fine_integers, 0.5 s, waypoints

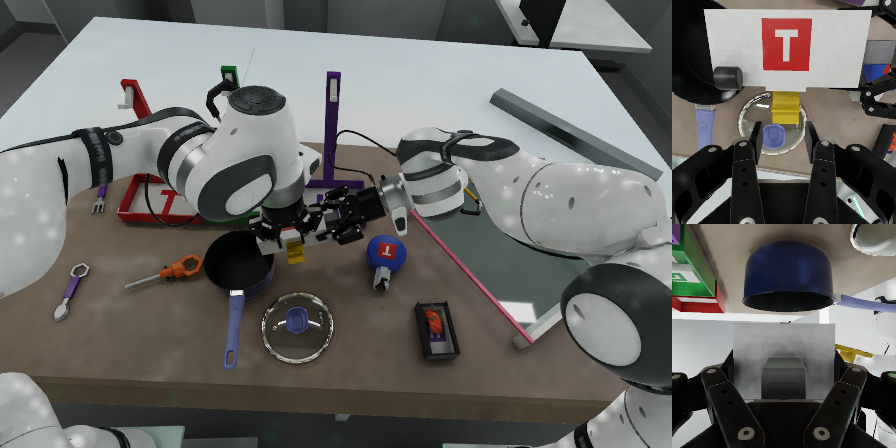R 472 29 174, -22 90 -37, -97 -24 0, 73. L 386 74 237, 4 -7 -100, 25 -97 7, 44. Camera 5 0 851, 57 -2 -82, 4 -100 5
47214,2912,17447,-16920,13297,11433,7324,38645,7398,23743,30465,3892,432,4384

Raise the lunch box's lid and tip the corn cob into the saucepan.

47216,2908,17445,-16908,13288,11440,3309,41278,12941,25466,30264,3561,196,4379
